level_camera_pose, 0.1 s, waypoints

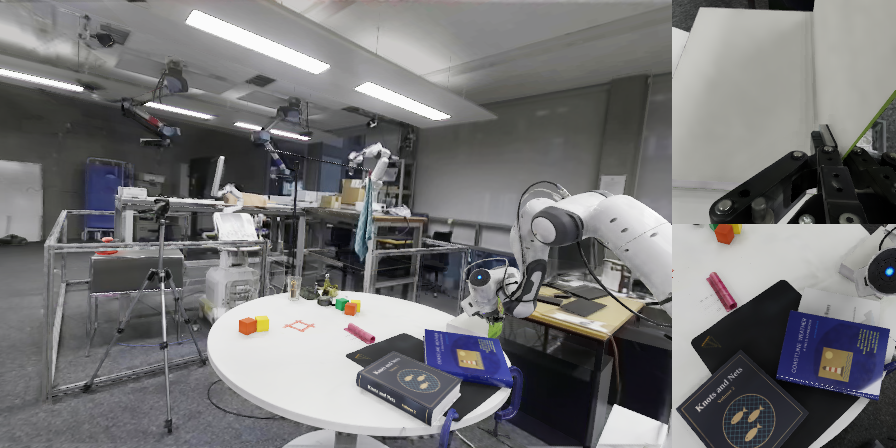R 679 451 1313, 47 65 60, 79 0 -62, 4. Camera 549, 1 7 100, 100 -8 0
R670613578547565560579500438004

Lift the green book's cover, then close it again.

R670613578546565560579500439032
